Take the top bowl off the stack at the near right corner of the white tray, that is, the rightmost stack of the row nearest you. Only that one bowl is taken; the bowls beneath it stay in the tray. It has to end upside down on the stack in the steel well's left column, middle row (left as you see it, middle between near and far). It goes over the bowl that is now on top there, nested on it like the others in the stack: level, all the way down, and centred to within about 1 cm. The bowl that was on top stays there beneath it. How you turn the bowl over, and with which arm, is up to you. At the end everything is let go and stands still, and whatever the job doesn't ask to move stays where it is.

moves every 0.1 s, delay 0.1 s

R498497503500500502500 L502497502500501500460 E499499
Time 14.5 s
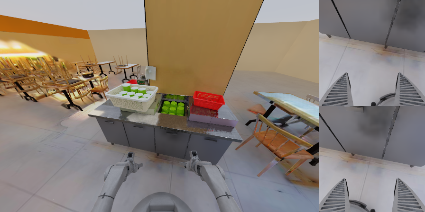C533 R562714348498586551600502502119e555609229 L450715345499588548600500501119e440609228 E500533

R497493505501500503500 L504494504500502500460
R495484512502501507500 L511485510499506500460
R491477517502501510500 L515479514498508500460
R488466524503501514500 L518468521498511500460
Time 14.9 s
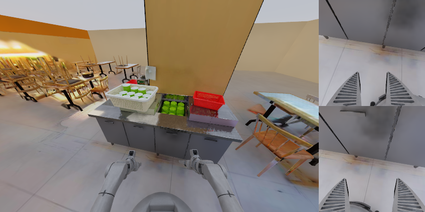C533 R560710351492585552600509501119e556609231 L453712347502588547600500496055e439609231 E500533

R485457529504501518500 L521461524498513500480
R485453530505501519500 L520456526499514500500
R485452530505501519500 L520455525499514500500
R485451528505501519500 L521454523498514500500
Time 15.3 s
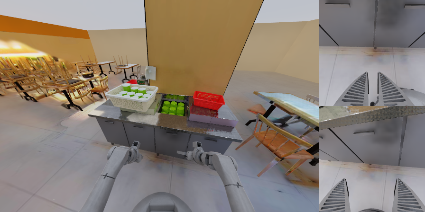C533 R554694361472578557594533500119e559610237 L462698355511590543597498478024e432607243 E500533

R486450527505501519500 L519454523500515499500
R492469516503500511500 L508470516499508501500
R492468515503500511500 L501469515497507504500e446451557
R489457518503501516500 L507461515496510504500e452440568
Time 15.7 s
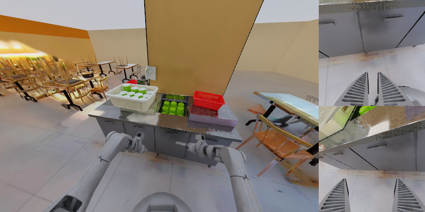C533 R550678369457567561585553502119e561610244 L473684361522589540592495461024e419599258 E500533

R489448522504501519500 L508445521496514504500e456429575
R486447521504501519500e507497521 L507435526497516504500e464421576
R488446519504501519500e507497520 L504429531499516503500e473417570
R493448517504501518500 L500428536501513503500e484422558
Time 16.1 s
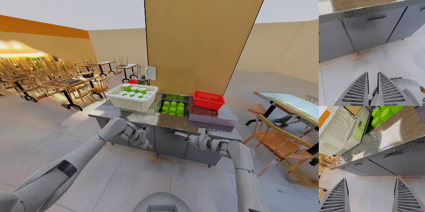C533 R545658377443551565569573504119e562609252 L482671361528592528583492445024e408580278 E500533

R492446516505501518500 L504433534502511501500
R490444516505501519500 L512439526501512500500
R490443514504501519500 L514442518500513500500
R494446512503501517500 L514439519500512500500
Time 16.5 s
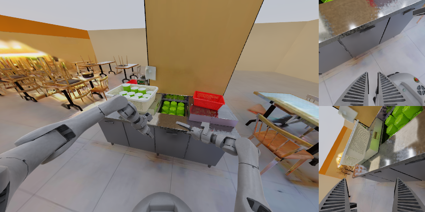C533 R541635383433529568547588508119e563607259 L487649368531593521571491430024e406555296 E500533

R498448510503501517500 L512438519500512500500
R498447509504501517500 L513438518500512499500
R498446508504501517500 L514439514500512499500
R497445507504501517500 L515440512500512500500
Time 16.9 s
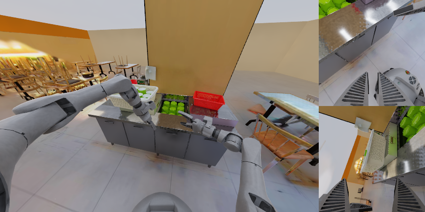C533 R540612387430508570524596512119e566606262 L492628372535593511558488419024e410532305 E500533

R498445506504501517500e496498508 L517439511501512499500e521438508
R497444506504500517500e494498506 L517437510501512499500e523438504
R500454506503501514500 L515441512502510498500
R500462505502501511500 L513453510502509499500
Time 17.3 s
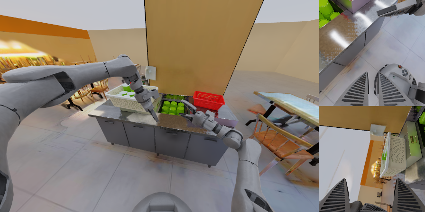C533 R539590388430488571500599517119e564606264 L498608373537593503544486411024e418512309 E500533

R501474503501501507500e504503493 L507472505501506500500
R501483503501501505500e511504488 L505480504501504500500
R504497501 L502491502e506487498
R503500500 L501496502e504491499
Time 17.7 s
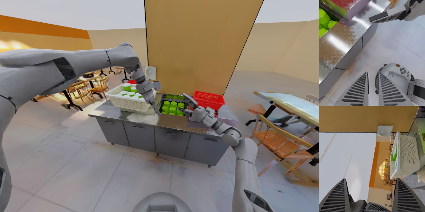C533 R539581389432480571491598519119e564606263 L500598374537593500537486408024e423504309 E500533

L501496504
L501497502
hold
hold
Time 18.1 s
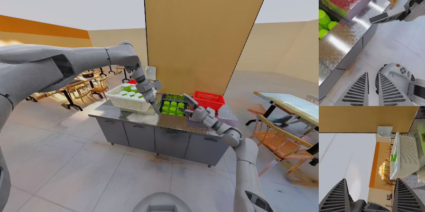C533 R539581390433480571491598519119e565606263 L500597375537593501536486408024e423502309 E500533

hold
B505501500
B510502501
B515503502
B519504503
B521504503
B522505503
B522505503
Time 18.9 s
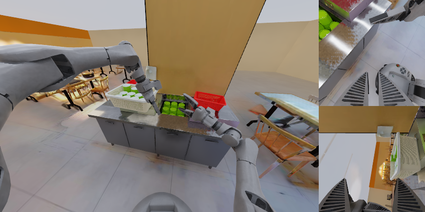C533 R538582390433480572491598519119e563608263 L500598376537593501536486408024e422503310 E500533

B522505503
B522505503
B522505504
B522505504
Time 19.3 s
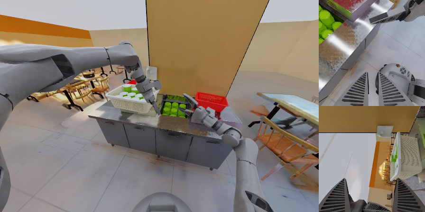C533 R533577392433480572491598519119e558603265 L494593378537593501535486407024e417498312 E500533

B522505504
B522505503
B522505503
B522505503
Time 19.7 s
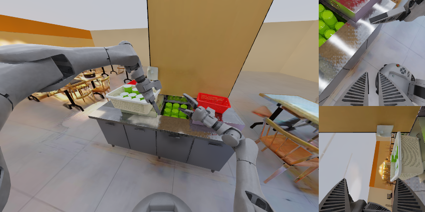C533 R537583390434480572491598519119e560609263 L498599376537593500535486407024e420504311 E500533

B522505503
B522505504
B522505503
B522506503
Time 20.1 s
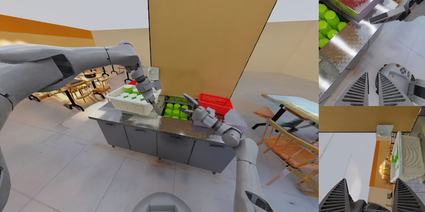C533 R539581391435480573491598519119e561607264 L500597377537593500534486407024e421502313 E500533

B523506503
B523506504
B523505504
B523505504
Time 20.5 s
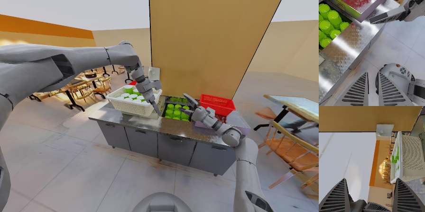C533 R537582391433480572491598519119e562608264 L499599376537593501535486408024e421504311 E500533

B522505503
B522505503
B522505503
B522505503
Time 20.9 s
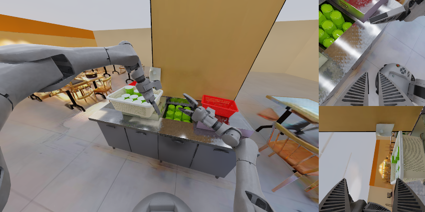C533 R536582391433480572491598519119e560608264 L497598376537593501535486407024e419503311 E500533

B522505504
B522505504
B522505503
B522505503
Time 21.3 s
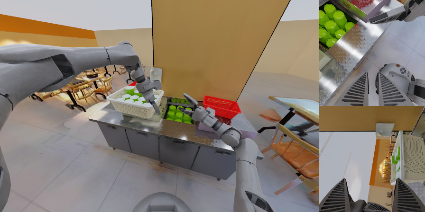C533 R539576393433480571491598519119e565602266 L500593379537593501536486408024e423497312 E500533

B522505503
B522505503
B522505503
B522505504
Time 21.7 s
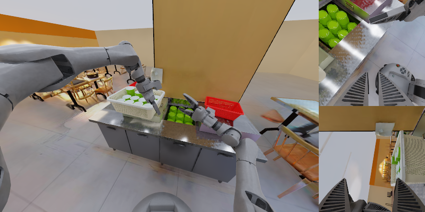C532 R539579390434480573491598519119e563604263 L501595376537593500534486407024e422500312 E500533

B522505504
B523505503
B523506503
B523506503
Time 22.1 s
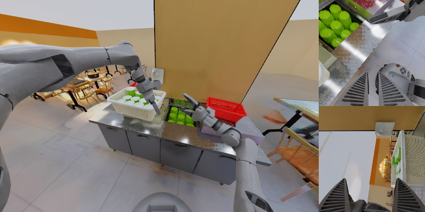C533 R535578390434480572491598519119e559604263 L496595376537593500535486407024e418499311 E500533

B522506504
B522505504
B522505503
B522505503
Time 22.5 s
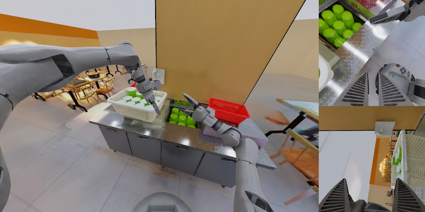C533 R538581393433480571491598519119e564607266 L500598379537593501536486408024e422502312 E500533

B522505503
B522505504
B522505504
B522505503
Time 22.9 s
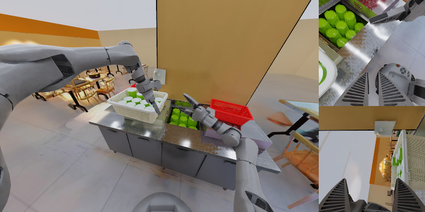C532 R538578389434480572491598519119e562604262 L499595375537593500535486407024e421500310 E500533

B523505503
B523505503
B523505503
B522505504
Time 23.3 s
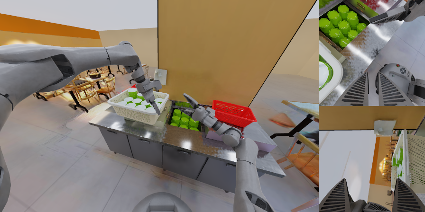C533 R539580391434480573491598519119e562606264 L500597377537593500534486407024e422501312 E500533

B522505504
B522505504
B522505503
B522505503
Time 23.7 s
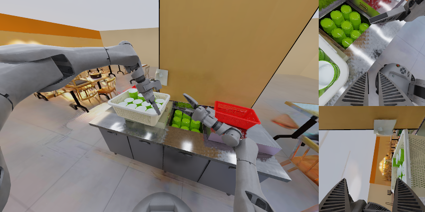C533 R537580392434480573491598519119e561606265 L498597378537593500534486407024e420501313 E500533

B522505503
B522505503
B522505503
B523505503
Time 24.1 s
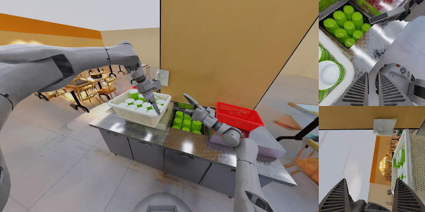C532 R538580392433480572491598519119e563606265 L499597377537593501536486408024e422502311 E500533

B523505504
B523505504
B523505503
B522505503
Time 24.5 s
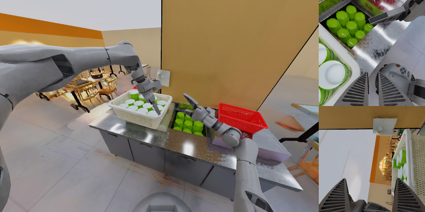C533 R535580392434480573491598519119e558606265 L496596378537593500534486407024e418501314 E500533

B522505503
B522505504
B522505504
B522505503
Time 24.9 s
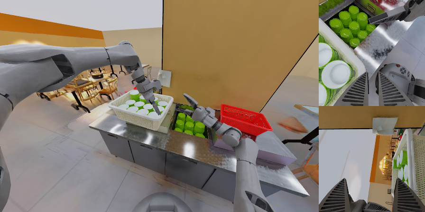C533 R537580390434480572491598519119e561606262 L498597375537593500535486407024e420501310 E500533

B522505503
B522505503
B522505503
B522505504
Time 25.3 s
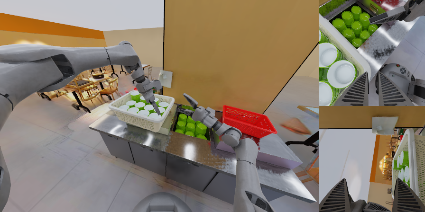C532 R538579393433480571491598519119e563604266 L499595379537593501536486408024e422500313 E500533

B523505504
B523505503
B523505503
B523505503
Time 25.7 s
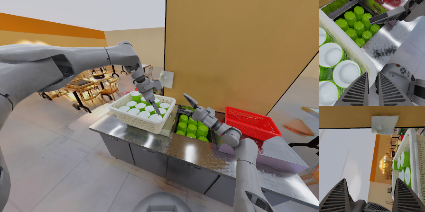C532 R538579392433480572491598519119e563605265 L499596378537593501536486408024e422500312 E500533

B522505504
B522505504
B522505503
B522505503
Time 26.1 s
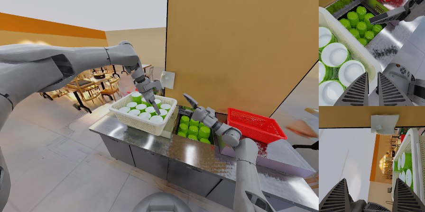C532 R539577393433480572491598519119e563603266 L500593379537593501535486408024e422498313 E500533

B522505503
B522505504
B522505504
B523505503
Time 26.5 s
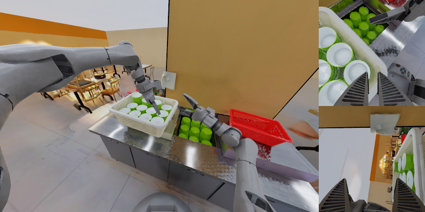C533 R538582389433480572491598519119e563607262 L500598375537593501536486408024e422503309 E500533

B523505503
B523505503
B523505503
B522505504
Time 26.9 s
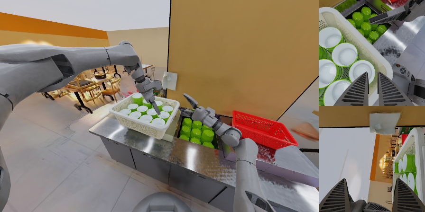C533 R534579388433480571491598519119e559605261 L495596373537593501536486408024e418501307 E500533

B522505504
B522505503
B522505503
B522505503
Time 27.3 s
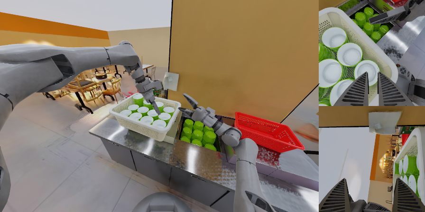C533 R537580394432480571491598519119e563605267 L498596379537593501537486408024e422501312 E500533

B522505504
B522505504
B523505503
B523505503
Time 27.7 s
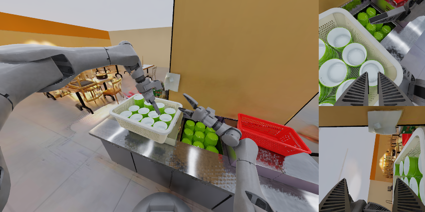C532 R538578393433480572491598519119e563604266 L500595379537593501535486408024e422499313 E500533

B523505503
B523505503
B517504503
B512503502
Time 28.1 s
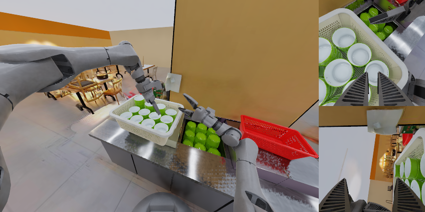C532 R537578391434480572491598519119e560604263 L498595377537593500535486407024e420500311 E500533

B508502501
hold
hold
hold
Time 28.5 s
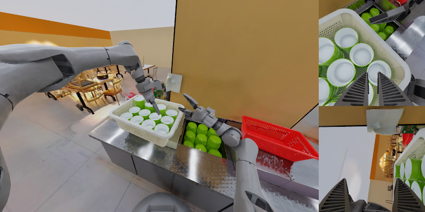C532 R537578390434480572491598519119e560604263 L498595376537593500535486407024e420500311 E500533

hold
L501504501
L501508501
L503518502
L504526503
L506534503499501499500
L506539503e508516508
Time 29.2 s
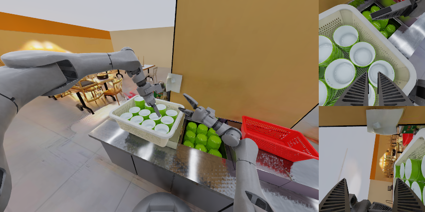C533 R537583387433480572491598519119e561609260 L499606374538593501535486407024e421508309 E500533

L503538503e508515507
L504531502500501500500
L503522501
L501517501
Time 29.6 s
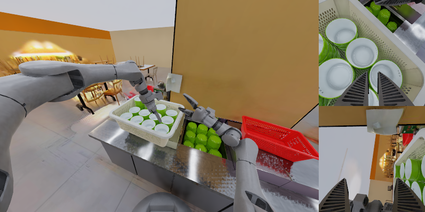C533 R537583387433480572491598519119e561609260 L501619375538593500534486407024e423513311 E500533

L500508502
L499504501
L499502501
L499502501
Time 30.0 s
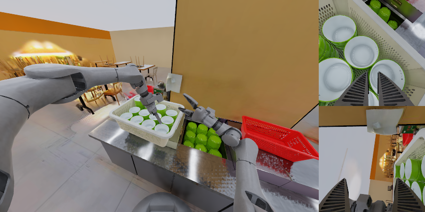C533 R537583387433480572491598519119e561609260 L501622375538593499534486407024e424515312 E500533

L499502501
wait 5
L499502501
L499505501
L499512500500501500500
L500517500
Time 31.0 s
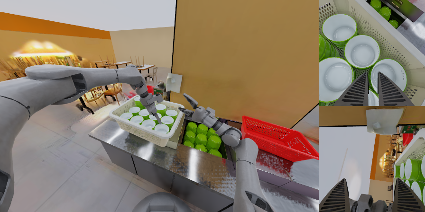C533 R537583387433480572491598519119e561609260 L500624376538593500534486407024e424516312 E500533

L501520499
L501521499
L500516499
L500510499
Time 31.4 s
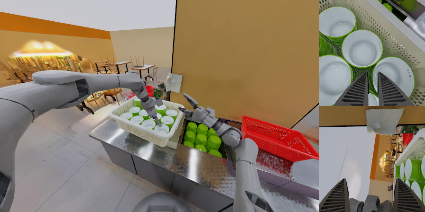C533 R537583387433480572491598519119e561609260 L501631376538593499533486407024e424519313 E500533

L500504500500500500495
L500502500500500500495
L500500500500500500489
L500500500500500500490
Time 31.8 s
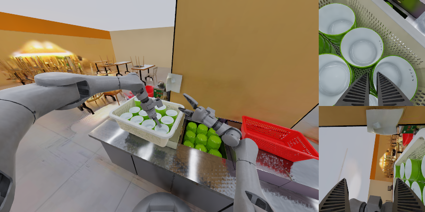C533 R537583387433480572491598519119e561609260 L501633376538593499533486407017e425521313 E500533

L500500500500500500492
L500500500500500500495
L500500500500500500495
L500500500500500500495
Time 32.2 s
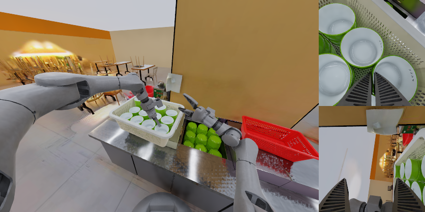C533 R537583387433480572491598519119e561609260 L500633376538593499533486407005e425521313 E500533

L500500500500500500495
L500500499500500500505
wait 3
L500494499
L500489500
Re514503490 L500474500
Re518503487 L501463498
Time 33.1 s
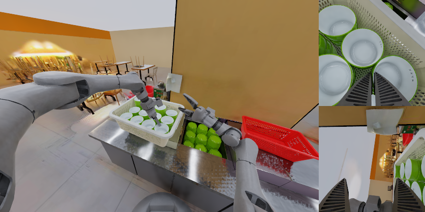C533 R536582387433480572490598519119e562609260 L500631376537593500533486407005e424519313 E500533

R504503500 L502445499
L501434499499500499500
R496498498e514502489 L501430500496495492500
R494497496e517502487 L500433502493491486500
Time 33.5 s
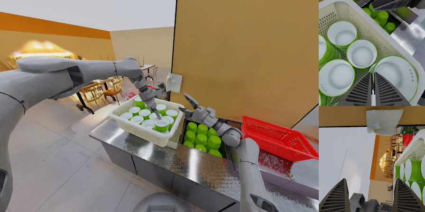C533 R537582387433480572491598519119e565609257 L501610375540592498533484407005e423510310 E500533

R493496494501499500500 L496445503490487481500
R486493491502497501500 L496453503489486479500
R477488486502496501500 L493463502488485478500
R471485482502495502500e504503486 L493468501488485478500
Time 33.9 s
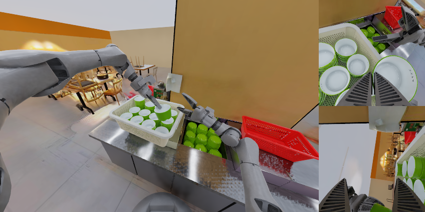C533 R533580385432478570490597521119e567610254 L501589376563578496540463416005e415508306 E500533

R469484483503494502500e505502487 L490474503487485478500
R473486486503495502500 L489477504487485478500
R471484488503495502500 L488480505487484478500
R469483489503494503500 L486482505487485478500
